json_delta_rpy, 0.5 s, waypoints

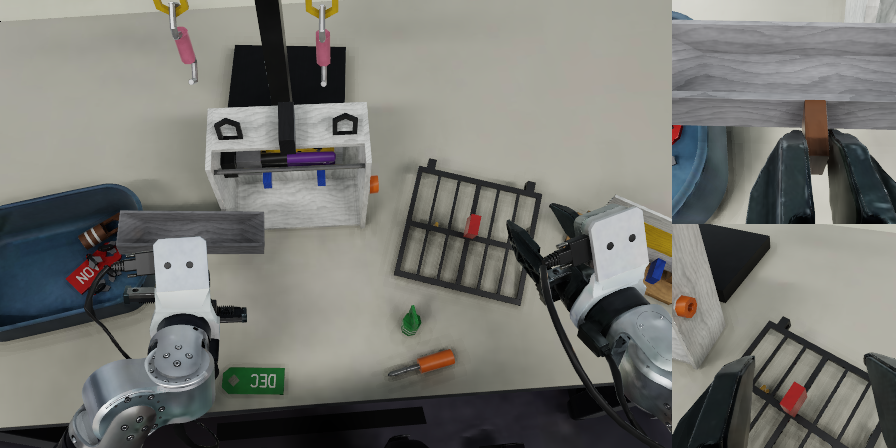R 293 -203 183, 89 29 -36, 30 -95 0, 43. L 305 146 93, 84 7 -54, 0 -99 -14, 8. Camera 64 3 709, 41 -2 -91, -6 -100 0

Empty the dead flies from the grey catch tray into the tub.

{"right": {"position": {"x": 0.0, "y": 0.2, "z": 0.0}, "rotation": {"roll": 0.0, "pitch": -0.1, "yaw": 0.0}}, "left": {"position": {"x": -6.7, "y": -66.6, "z": -24.9}, "rotation": {"roll": -3.1, "pitch": -1.0, "yaw": -0.8}, "grip": 0.00}}
